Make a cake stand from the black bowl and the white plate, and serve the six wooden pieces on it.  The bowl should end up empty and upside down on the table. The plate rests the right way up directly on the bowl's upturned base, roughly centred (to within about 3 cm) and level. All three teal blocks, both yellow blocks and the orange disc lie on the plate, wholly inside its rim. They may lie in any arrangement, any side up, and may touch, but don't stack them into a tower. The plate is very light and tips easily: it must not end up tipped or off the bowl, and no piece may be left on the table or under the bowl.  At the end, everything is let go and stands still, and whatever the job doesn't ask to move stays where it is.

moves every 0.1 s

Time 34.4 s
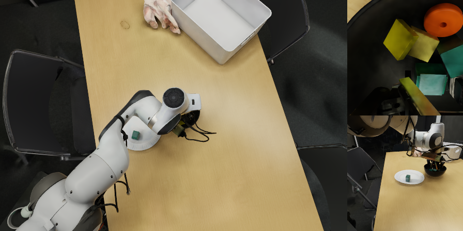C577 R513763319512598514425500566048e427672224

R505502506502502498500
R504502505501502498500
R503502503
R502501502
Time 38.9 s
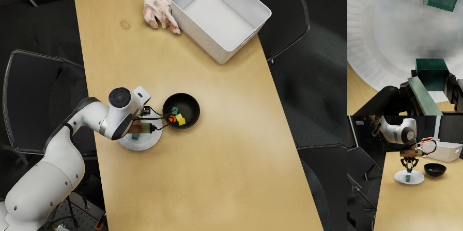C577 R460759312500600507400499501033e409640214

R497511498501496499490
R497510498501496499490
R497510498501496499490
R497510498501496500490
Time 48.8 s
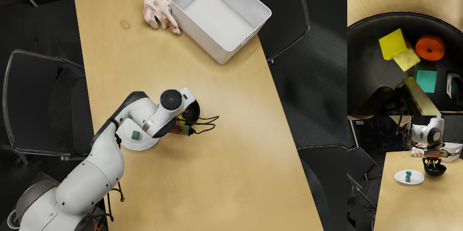C577 R502758315502599513402499518042e425661219

R503510506
R503507506
R503506506
R503505506
R503505506
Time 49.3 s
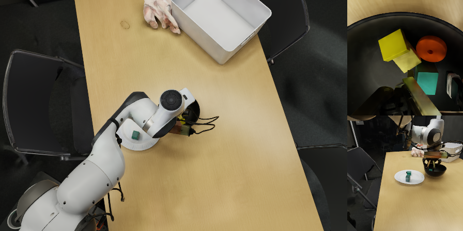C577 R503759315502599513402499518042e426662219

R503505506
R503504506
R502502505
R502500504
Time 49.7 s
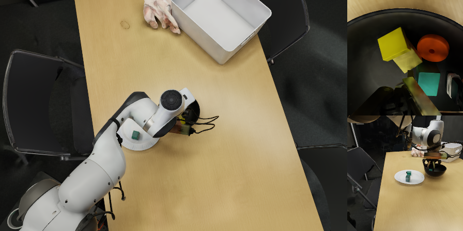C577 R503761316502599513402499518042e426663220

R502499503
R501499501
hold
hold
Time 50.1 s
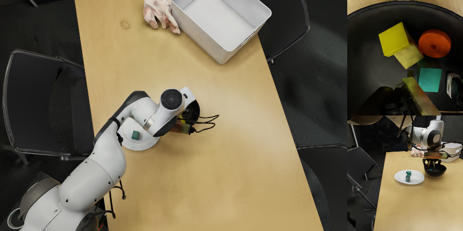C577 R503761317502599514402500518042e426664220

R499500498
R499500498
R499500498
R499500498
R499500498
R499500498
R500500498
R500499498
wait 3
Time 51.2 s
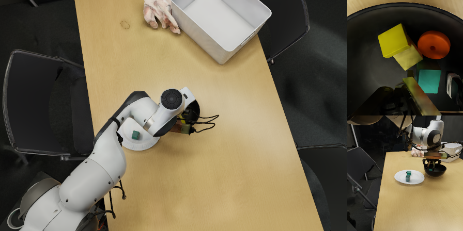C577 R503761316502599513402500518042e426664220

R501499499500500499460
R500498499500500499460
R500498499500500499461
R500498499501500500470
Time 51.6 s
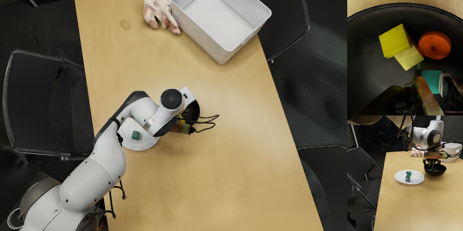C577 R503761316502599513402500517025e426664220

R500498500501500500476
R500498500501500500476
R499484498500500500476
R499470496
R497450495499498500490
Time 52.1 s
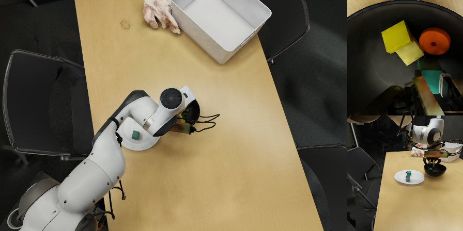C577 R504757317503599514402501517025e425662219

R495435494497497501490
R482442490496496501490
R470455489496495501490
R462472488496495501490
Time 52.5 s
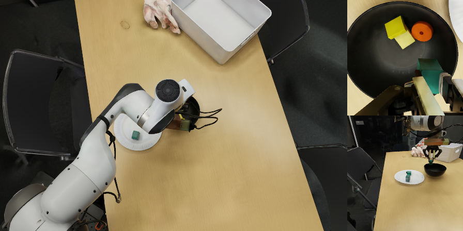C577 R500739316503599512401501515025e422654217

R453489484496495501490
R449498480496495501490
R446502477496496501490
R446502477497497500490
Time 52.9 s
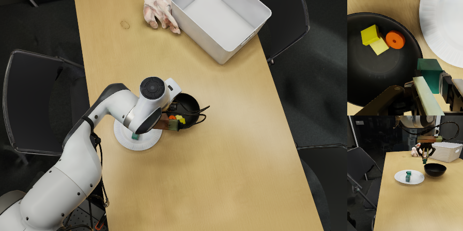C577 R488737312501600508401500510025e416645214

R445501477498497500490
R445500478498497500490
R445499478498498499490
R446499478498498499490
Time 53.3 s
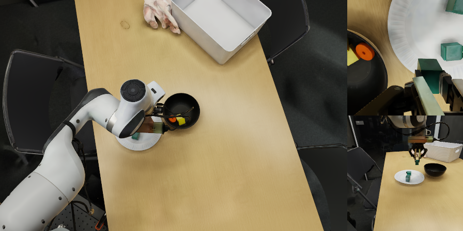C577 R473738308500600505400499506025e409637209

R447499479
R447500479499498499490
R448501479499498499490
R449501479498497499490
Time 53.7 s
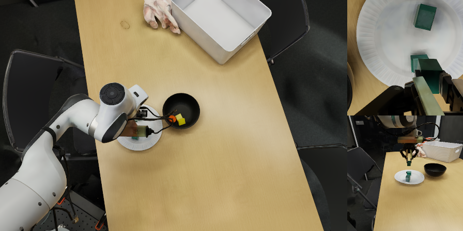C577 R458738303499600502400499503025e402631205

R460515483498497499490
R471528488499497498490
R482536492499498498490
R490539495
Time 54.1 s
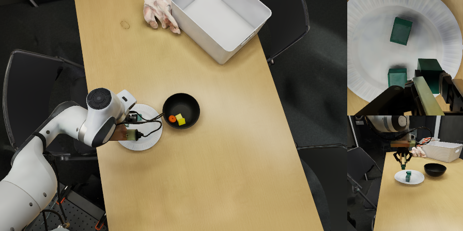C577 R449745299500600499400500500025e399628203

R496535500
R499531504
R500524506
R501521506
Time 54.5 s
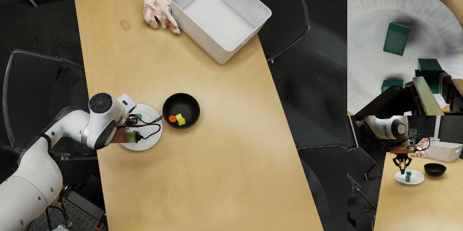C577 R448753298500600499400500499025e401630205

R501518506
R501516506
R502515506
R502515505
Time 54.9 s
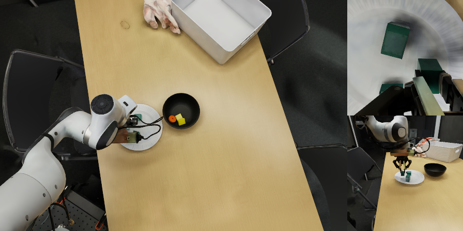C577 R448756298500600499400500499025e402631206

R502515505
R502515505
R502512505
R502509505
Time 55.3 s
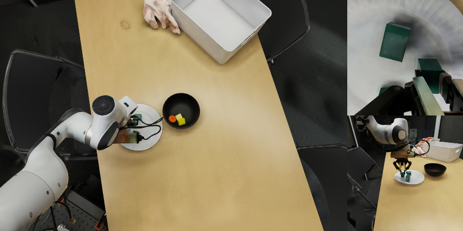C577 R448759298500600499400500499025e402632207

R502506505
R502505505
R501504504
R500503503
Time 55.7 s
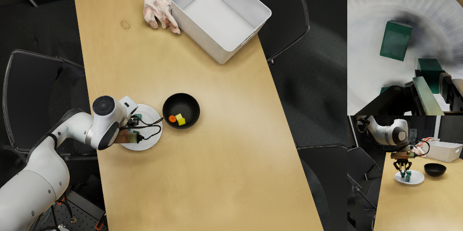C577 R448760299500600500400500500025e403633208

R500502502
hold
hold
hold
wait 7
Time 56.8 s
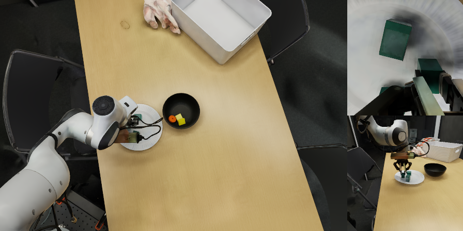C577 R448760299501600500400501500025e403633208

R500499501500500500514
R500499500500500500512
R500499500500500501512
R500499500500500501505
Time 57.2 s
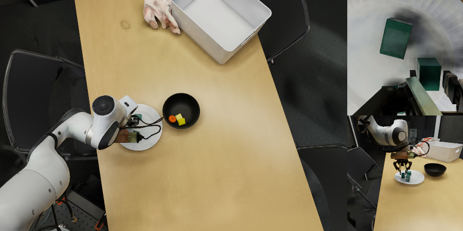C577 R448760300501600500400501500037e403633208

R500485499
R499472499
R504453498501496501500
R507438497502493502500
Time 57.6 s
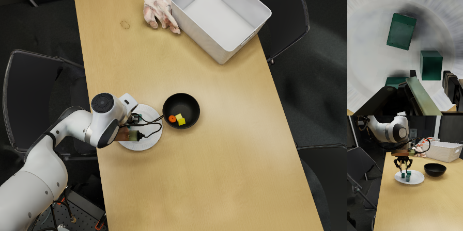C577 R450754301502600501400502499037e402632207

R519447496503491502500
R530464496503490503500
R537483496502491504500
R541496499502491505500
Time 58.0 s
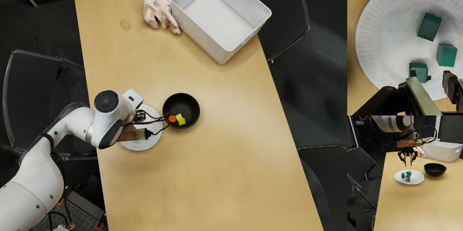C577 R460742300503600504400504492037e402630203

R543502503502491505500
R543505506503491505500
R544505508503491505500
R545505509503491505500
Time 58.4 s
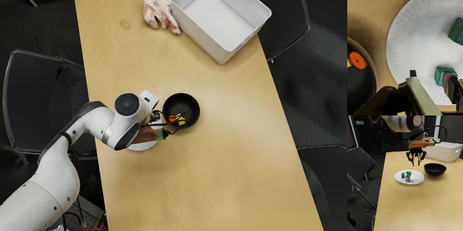C577 R474742300502600506401503486037e408634205

R545504510503491505500
R545503510503491505500
R546503510504491505500
R546503511504491505500
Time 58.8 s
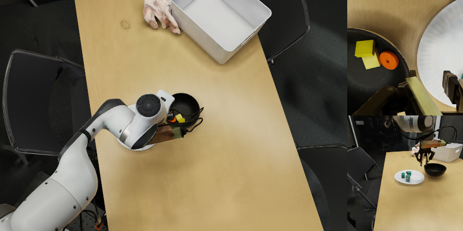C577 R488743301501600507402503479037e415640208

R546503511504491505500
R542503511504491505500
R537503511504492504500
R530502511504493504500
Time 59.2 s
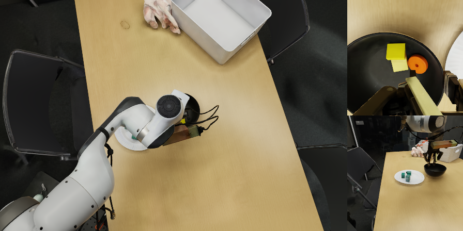C577 R501743302500600509404503474037e422647210

R521502510504494504500
R516501509504495505500
R513501508504495505500
R512500507503495505500
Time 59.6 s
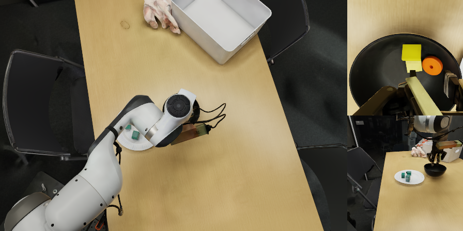C577 R507743303500600510404503471037e426652212

R510500506503496505500
R509500506504496504500
R509501505504496504500
R508501505504496504500
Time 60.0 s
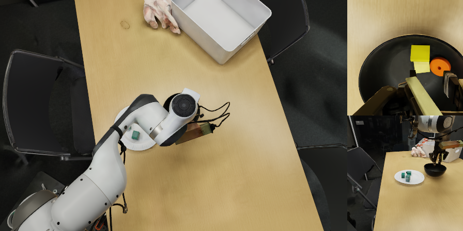C577 R511743304500599510405503469037e427656213

R506500504503496505500
R503500504503496505500
R501500504503497505500
R499500504504497504500
